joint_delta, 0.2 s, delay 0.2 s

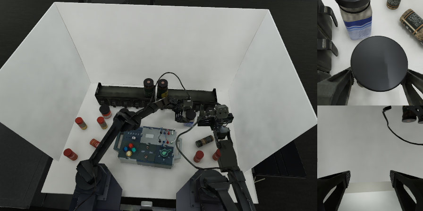R joints 7 -53 60 -2 3 -2, 301 -262 389, 97 14 -18, -15 99 -3, 67. L joints -40 57 -35 -50 52 85, 410 -210 82, -10 -71 -70, -99 14 0, 67. Camera -161 -48 1096, 54 3 -84, 5 -100 0

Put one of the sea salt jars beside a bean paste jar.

L489522451516509474500
